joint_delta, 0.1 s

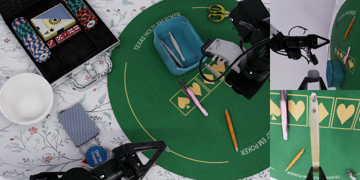R joints 22 106 78 -63 -2 -26, 305 -271 77, -4 2 -100, 75 -67 -4, 8. L joints -78 119 44 75 -17 90, 155 -80 136, 50 -87 0, 0 0 -100, 17. Camera -16 6 879, 36 -5 -93, -1 -100 5

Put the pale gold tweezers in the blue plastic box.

R533460529463493374497 L500500500500500500499
